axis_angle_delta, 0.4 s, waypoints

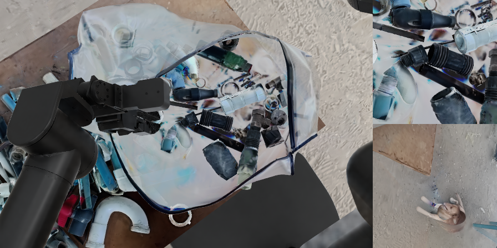R 366 -326 241, 78 24 -58, 28 -96 -2, 105. L 359 142 87, -22 -37 -91, -87 50 1, 9. Camera 164 182 970, 17 -11 -98, -54 -84 0

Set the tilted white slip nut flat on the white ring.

left position: -14.8 4.4 0.3; rotation: 0.12 -0.81 0.58 0.2; gripper: 0.0
